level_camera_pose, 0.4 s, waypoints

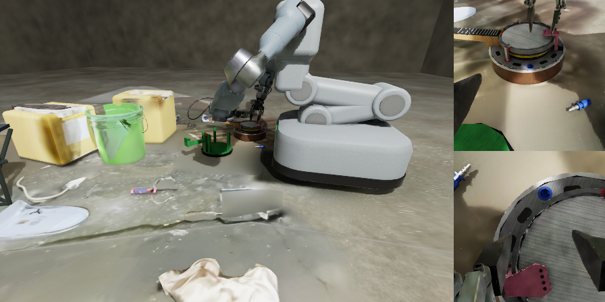R 194 464 1600, -27 91 -31, -75 0 66, 56. L 72 357 1346, 36 34 87, 92 0 -39, 100. Camera 603, 0 40 92, 100 0 0
R548616650473591469425500566056 L518589587536534587592500461100

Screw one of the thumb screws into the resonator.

R558617643485589457402494521056 L518589587536534587592500461101
